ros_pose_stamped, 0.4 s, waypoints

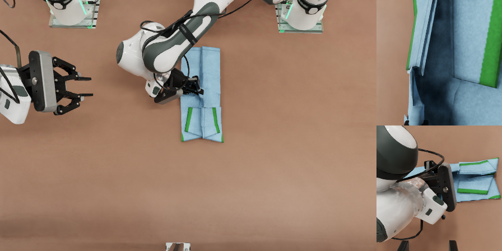R 554 -244 390, -36 58 -73, 92 10 -37, 39. L 408 64 68, 6 74 -67, -2 -68 -74, 12. Camera 873 28 1040, -32 -1 -95, -2 100 0
right_pose: {position: {x: 0.5540, y: -0.2443, z: 0.3903}, orientation: {x: -0.664, y: -0.652, z: -0.083, w: 0.357}}
right_gripper: {position: 0.0387}
left_pose: {position: {x: 0.4081, y: 0.0642, z: 0.0681}, orientation: {x: -0.915, y: 0.020, z: -0.024, w: 0.402}}
left_gripper: {position: 0.0116}

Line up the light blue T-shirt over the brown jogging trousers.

right_pose: {position: {x: 0.5537, y: -0.2444, z: 0.3905}, orientation: {x: -0.664, y: -0.652, z: -0.083, w: 0.357}}
right_gripper: {position: 0.0383}
left_pose: {position: {x: 0.4056, y: 0.0650, z: 0.0676}, orientation: {x: -0.915, y: 0.021, z: -0.022, w: 0.402}}
left_gripper: {position: 0.0004}
